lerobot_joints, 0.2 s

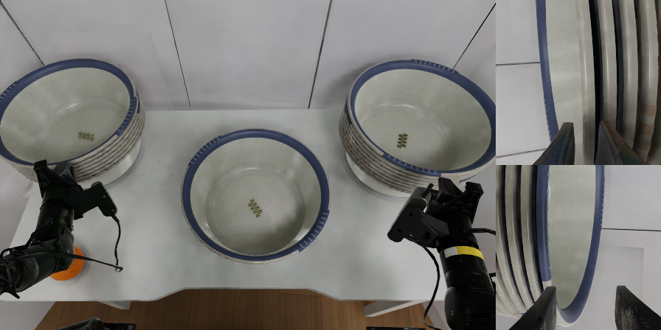R joints -13 44 -10 -5 -15 -84, 270 -354 270, 94 -21 -25, 25 -6 97, 30. L joints 17 80 -14 1 -48 90, 333 413 213, 91 33 -25, -24 -8 -97, 14. Camera -5 -2 804, 51 2 -86, 2 -100 -1
{"right_j1.pos": -13.2, "right_j2.pos": 44.2, "right_j3.pos": -10.2, "right_j4.pos": -5.3, "right_j5.pos": -14.7, "right_j6.pos": -83.9, "right_grip.pos": 30, "left_j1.pos": 16.8, "left_j2.pos": 79.7, "left_j3.pos": -14.2, "left_j4.pos": 0.9, "left_j5.pos": -47.6, "left_j6.pos": 89.7, "left_grip.pos": 14}

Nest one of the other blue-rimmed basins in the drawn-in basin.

{"right_j1.pos": -13.2, "right_j2.pos": 44.2, "right_j3.pos": -10.3, "right_j4.pos": -5.3, "right_j5.pos": -14.7, "right_j6.pos": -83.9, "right_grip.pos": 30, "left_j1.pos": 16.7, "left_j2.pos": 80.6, "left_j3.pos": -15.2, "left_j4.pos": 0.8, "left_j5.pos": -46.6, "left_j6.pos": 89.8, "left_grip.pos": 13}
